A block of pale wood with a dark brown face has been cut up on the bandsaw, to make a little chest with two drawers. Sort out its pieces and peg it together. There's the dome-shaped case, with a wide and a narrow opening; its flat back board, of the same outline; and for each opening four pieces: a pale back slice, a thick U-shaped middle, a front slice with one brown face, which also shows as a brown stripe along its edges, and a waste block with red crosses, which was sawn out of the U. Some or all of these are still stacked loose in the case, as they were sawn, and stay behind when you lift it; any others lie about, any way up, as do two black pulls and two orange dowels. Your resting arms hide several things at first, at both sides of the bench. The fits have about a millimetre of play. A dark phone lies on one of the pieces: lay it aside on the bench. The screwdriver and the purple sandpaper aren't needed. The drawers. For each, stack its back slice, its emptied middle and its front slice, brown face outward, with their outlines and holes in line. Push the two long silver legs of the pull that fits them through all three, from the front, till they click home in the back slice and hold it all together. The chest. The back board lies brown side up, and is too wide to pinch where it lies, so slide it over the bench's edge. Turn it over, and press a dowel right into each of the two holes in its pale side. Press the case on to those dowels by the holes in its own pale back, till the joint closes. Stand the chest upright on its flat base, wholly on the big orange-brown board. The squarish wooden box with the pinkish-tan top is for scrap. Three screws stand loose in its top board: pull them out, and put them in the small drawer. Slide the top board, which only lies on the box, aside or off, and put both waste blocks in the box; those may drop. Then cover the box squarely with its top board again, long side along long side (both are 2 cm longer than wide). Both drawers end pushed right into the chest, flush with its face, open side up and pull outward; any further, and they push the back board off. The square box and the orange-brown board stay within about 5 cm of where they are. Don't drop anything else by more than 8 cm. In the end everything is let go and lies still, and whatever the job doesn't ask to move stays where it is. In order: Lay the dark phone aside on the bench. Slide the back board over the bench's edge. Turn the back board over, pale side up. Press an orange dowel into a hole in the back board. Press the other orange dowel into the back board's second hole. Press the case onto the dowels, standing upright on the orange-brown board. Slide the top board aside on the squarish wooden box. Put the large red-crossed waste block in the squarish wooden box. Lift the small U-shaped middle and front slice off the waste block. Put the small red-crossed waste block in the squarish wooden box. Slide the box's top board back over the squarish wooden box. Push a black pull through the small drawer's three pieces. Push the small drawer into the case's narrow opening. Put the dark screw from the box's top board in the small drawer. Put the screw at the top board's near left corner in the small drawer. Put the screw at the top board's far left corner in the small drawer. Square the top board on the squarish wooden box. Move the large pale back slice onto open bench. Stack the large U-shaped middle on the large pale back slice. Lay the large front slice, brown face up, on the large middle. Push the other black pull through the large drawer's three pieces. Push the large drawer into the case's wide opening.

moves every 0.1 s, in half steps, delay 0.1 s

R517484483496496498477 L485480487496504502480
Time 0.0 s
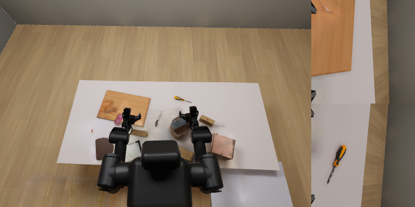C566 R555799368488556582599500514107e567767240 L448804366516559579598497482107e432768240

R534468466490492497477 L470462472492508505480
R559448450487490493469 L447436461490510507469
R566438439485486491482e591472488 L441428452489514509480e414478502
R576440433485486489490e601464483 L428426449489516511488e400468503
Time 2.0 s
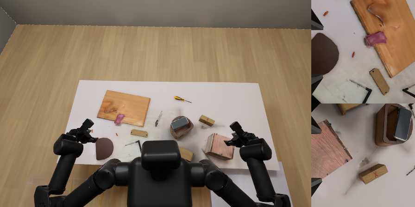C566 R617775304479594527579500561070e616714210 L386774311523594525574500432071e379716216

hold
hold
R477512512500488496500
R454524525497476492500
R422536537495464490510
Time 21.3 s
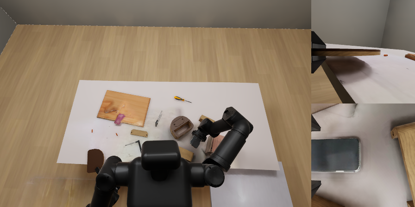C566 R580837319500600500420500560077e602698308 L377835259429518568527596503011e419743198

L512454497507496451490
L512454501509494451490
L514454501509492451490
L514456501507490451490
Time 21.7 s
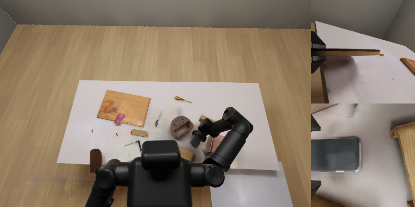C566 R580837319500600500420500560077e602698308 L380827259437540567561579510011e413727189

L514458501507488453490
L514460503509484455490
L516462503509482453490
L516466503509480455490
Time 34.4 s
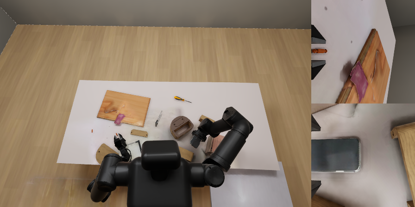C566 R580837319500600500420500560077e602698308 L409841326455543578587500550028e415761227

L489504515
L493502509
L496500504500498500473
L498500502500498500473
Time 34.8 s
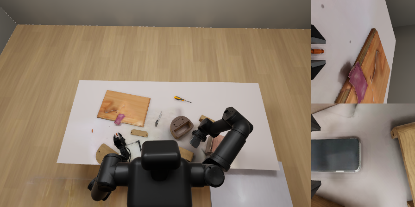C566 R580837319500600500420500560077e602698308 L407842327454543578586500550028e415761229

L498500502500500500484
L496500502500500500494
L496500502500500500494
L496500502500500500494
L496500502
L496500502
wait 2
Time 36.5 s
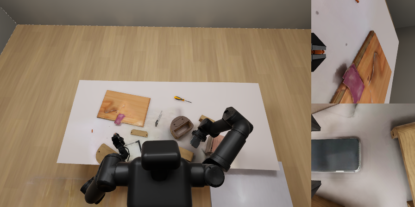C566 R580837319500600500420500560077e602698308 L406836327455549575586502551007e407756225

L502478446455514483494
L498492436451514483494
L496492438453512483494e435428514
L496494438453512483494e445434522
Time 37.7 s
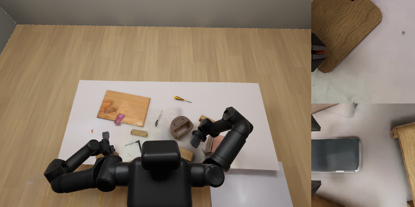C566 R580837319500600500420500560077e602698308 L403832285498599484598505519007e373722244

L491502449455508485494
L496524470471504490494
L499544490488502495494
L504530496
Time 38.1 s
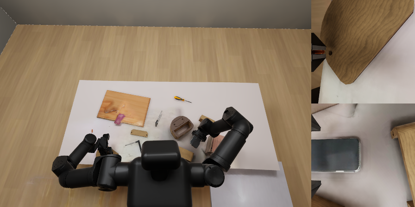C566 R580837319500600500420500560077e602698308 L401835276505591459599501513007e376730250

L504510500
hold
L502502498
L502502498
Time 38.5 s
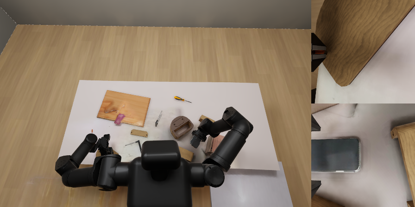C566 R580837319500600500420500560077e602698308 L401837276506590458599500513007e378733251

L502502498
L504502498
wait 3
L502504498506500502494
L502508496512500501494
L497506492506500502494
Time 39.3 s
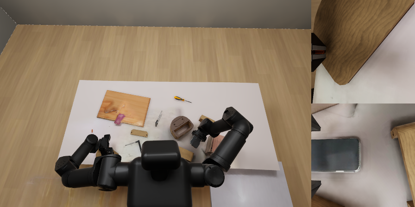C566 R580837319500600500420500560077e602698308 L402838276505592461599500513007e378733250

L498506494
L500508500
L500508500
L500508500
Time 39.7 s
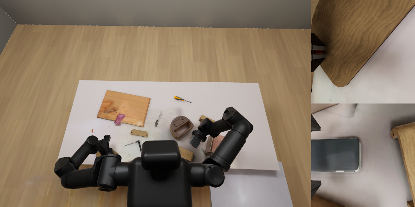C566 R580837319500600500420500560077e602698308 L402840275505592462599500513007e378733249

L500508500
L500506500
L500500500
hold
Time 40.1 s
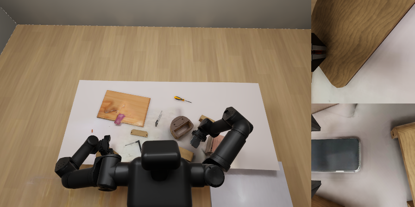C566 R580837319500600500420500560077e602698308 L402840275505592462599500513007e378733249

hold
hold
L500500500500500500514
L500500500500500500514
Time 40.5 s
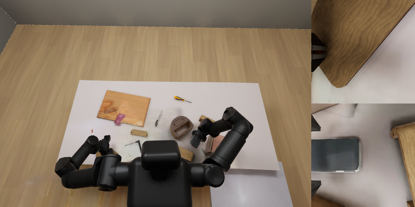C566 R580837319500600500420500560077e602698308 L402840275505592462599500513008e378733249

L500500500500500500511
hold
hold
hold
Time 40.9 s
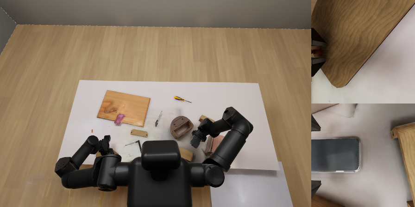C566 R580837319500600500420500560077e602698308 L402840275505592462599500513020e378733249

hold
L498484506
L499468514
L493456520
L493452520
L476474532518500503500
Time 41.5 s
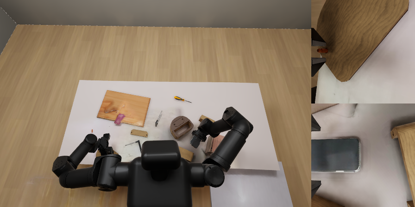C566 R580837319500600500420500560077e602698308 L402833278505592462599500513020e376729250

L459498543534500506500
L445504542543502507500
L443506544545502507500
L443506540545502509500
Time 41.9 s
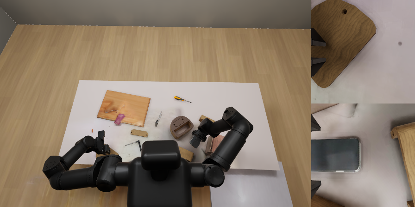C566 R580837319500600500420500560077e602698308 L393833289502599489599500514020e371718247

L444508536545500509500
L444510534545500507507e514518417
L445510540547498507507
L439508548547496507506
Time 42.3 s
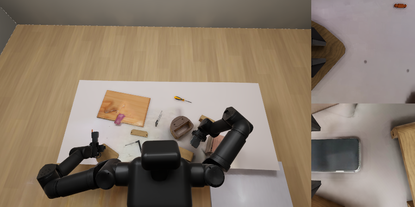C566 R580837319500600500420500560077e602698308 L382834300496597524599501512024e371714237

L441510546547496507500
L441512544547496507500
L443512546547498507500
L439512550549498507500
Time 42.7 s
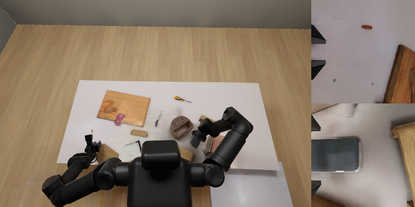C566 R580837319500600500420500560077e602698308 L371835310492584553599501514027e376721227

L439512552549496507500e565602490
L441512548547494507500
L443508550544496505500
L455508541534496506500
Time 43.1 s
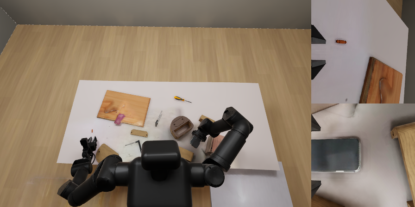C566 R580837319500600500420500560077e602698308 L359836321489556582599500514027e389742226

L462506535526494504500
L479504519514498501500
L490504507
hold
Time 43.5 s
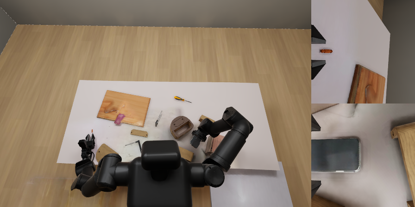C566 R580837319500600500420500560077e602698308 L353837327486542590599500515027e398754236

hold
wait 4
L497506514
L496512526
L497508522
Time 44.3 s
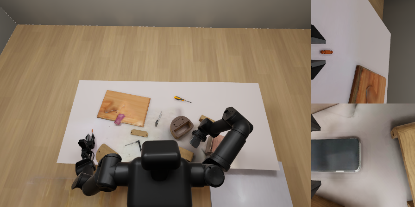C566 R580837319500600500420500560077e602698308 L353838328487543589599500515027e399755239

L497508518500502502500
L495510518
L495508522
L497504516
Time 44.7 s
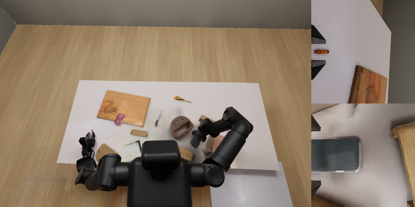C566 R580837319500600500420500560077e602698308 L352840331487543589599501514027e401757246

L497504512
L497506512
L497506514
L497506516
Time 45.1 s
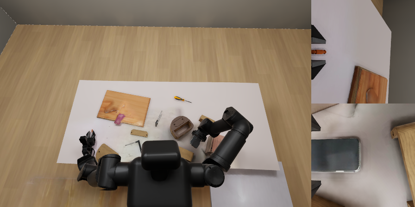C566 R580837319500600500420500560077e602698308 L352841334487543590599501514027e402758252

L497502510
L498500506500498498473
L498502498500500498473
L498502494498500500485
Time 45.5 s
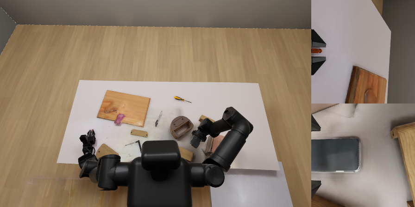C566 R580837319500600500420500560077e602698308 L352842336488542590599500514012e404759258

L496502498500498500494e498500494
L500502496500502500494e500500498
L494500496500496500494e498500496
L492500495500494498494e493498484
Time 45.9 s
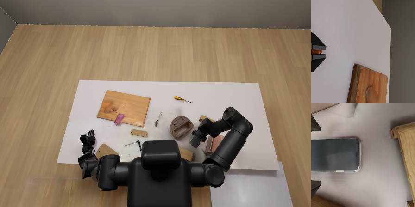C566 R580837319500600500420500560077e602698308 L352842337489543590599502511007e405759259

L498502494
L508506497496506502494e496498504
hold
hold
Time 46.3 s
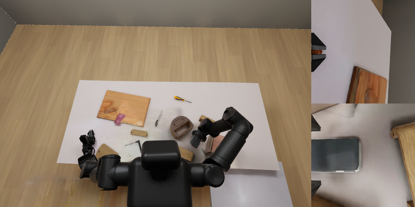C566 R580837319500600500420500560077e602698308 L351842336487543590599501514007e404759257

hold
hold
L496480498
L498476498
L508458493
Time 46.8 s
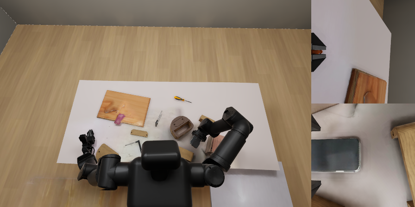C566 R580837319500600500420500560077e602698308 L351840337486543589599501515007e401757251

L511454489488512507494
L513450481475524518494
L520464471465530522494
L530478462461532523494
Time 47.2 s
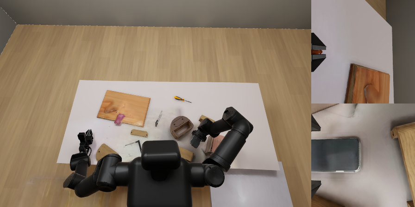C566 R580837319500600500420500560077e602698308 L352832334491553584599510504007e389745236

L533490458461532523494
L533498456462532525494
L533502454462532525494
L533500456461532523494
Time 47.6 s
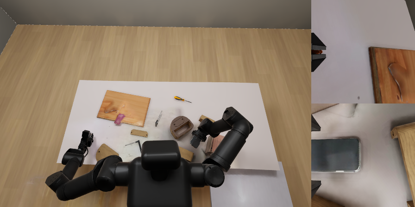C566 R580837319500600500420500560077e602698308 L357831325496574567594525478007e376726235

L533500456461532523494
L533500458461532523494e475438544
L533502458461532523494e483450543
L533500460463532520494
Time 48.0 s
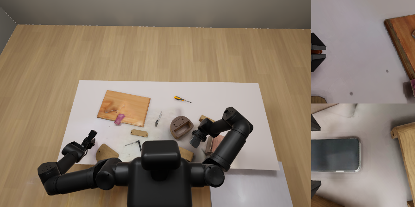C566 R580837319500600500420500560077e602698308 L362832315493590543581530450007e370712243

L536500462463532520494
L535500460461532523494
L536500462461532523494
L536500462463532522494
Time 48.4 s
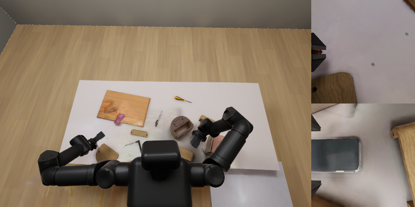C566 R580837319500600500420500560077e602698308 L367832306484597519563525427007e369705256

L535502456461532523494
L535504452459532521494
L533504458461532521494
L533504458463530520494
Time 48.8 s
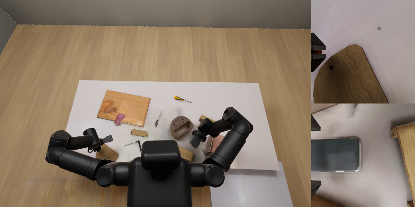C566 R580837319500600500420500560077e602698308 L372832297468595497542511410007e374702279

L526524472475520512494
L519546487488510505494
L505532492494504502494
L508512493
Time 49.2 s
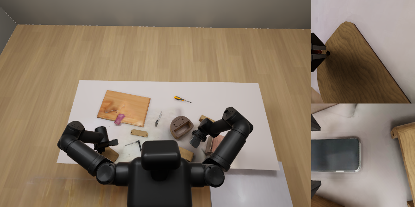C566 R580837319500600500420500560077e602698308 L375836293459590488531501405007e382707292

L506502502
L504502502
L504502500
L504502500
L506502500
L506502500
L506502500
L506502500
L506502500
L504500500
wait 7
L500504500505500484494
L498506502512500467494
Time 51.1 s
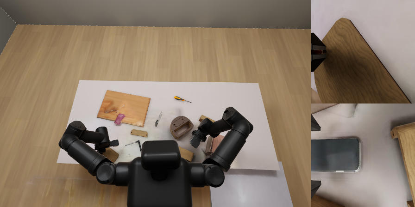C566 R580837319500600500420500560077e602698308 L377838293462592488529499404007e382708292

L490504495507498482494
L492504495
L500508504
L498510500
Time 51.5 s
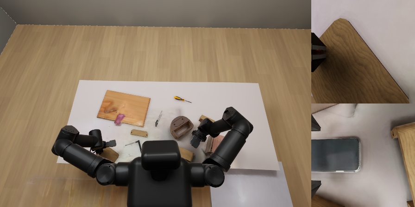C566 R580837319500600500420500560077e602698308 L376839292472596491529500404007e377705286

L500510500
L502510500
L500506500
hold
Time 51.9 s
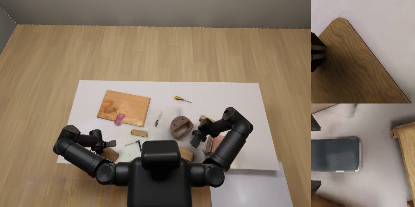C566 R580837319500600500420500560077e602698308 L376841292472596491529500404007e378706287

hold
hold
L500504500
L500506500
L500500500
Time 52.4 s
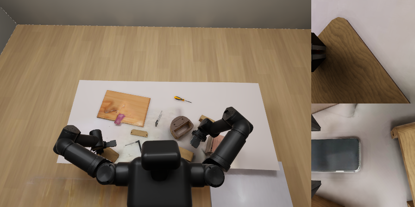C566 R580837319500600500420500560077e602698308 L376841292472596491529500404007e378706287

hold
L500498500
hold
hold
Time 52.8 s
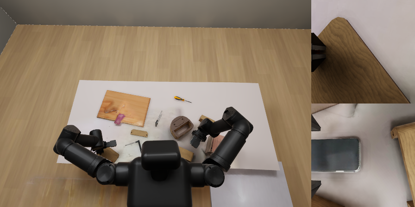C566 R580837319500600500420500560077e602698308 L376841292472596491529500404007e378706287

hold
L500500500500500500514
L500500500500500500506
hold
hold
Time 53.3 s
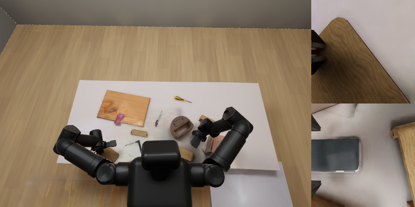C566 R580837319500600500420500560077e602698308 L377841292472596491529500404015e378706287

hold
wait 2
L500494500
L500490500
L500494500500500500487
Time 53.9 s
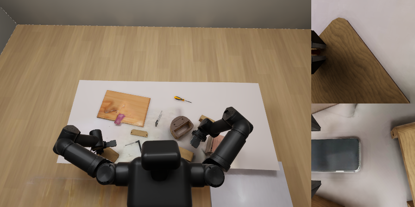C566 R580837319500600500420500560077e602698308 L377840292472596491529500404013e378706287

L500498500500500500487
L500498498500500500494
L500500498500500500494
L498500500498500500494
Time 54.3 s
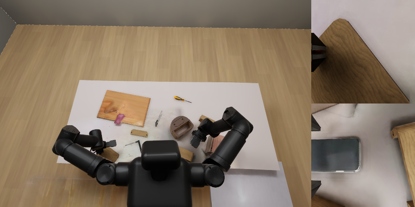C566 R580837319500600500420500560077e602698308 L377840292472596491529500404007e377705286

hold
hold
hold
hold
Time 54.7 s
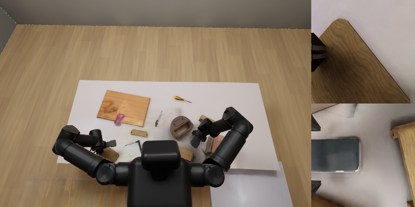C566 R580837319500600500420500560077e602698308 L377840292473596491529499404007e378705286

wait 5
L500502498
hold
L500504498
hold
L500500500
hold
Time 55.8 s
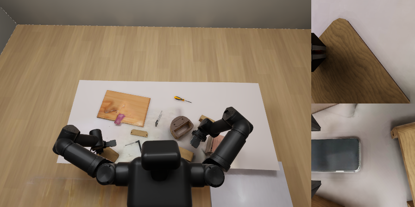C566 R580837319500600500420500560077e602698308 L376840292472596490529499404007e378705287

L500498500
hold
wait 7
L500500500500500500514
L500500500500500500514
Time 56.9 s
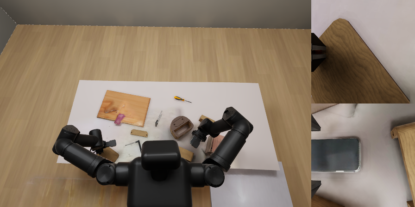C566 R580837319500600500420500560077e602698308 L376840292472596491529499404008e378705287

L500500500500500500511
hold
hold
hold
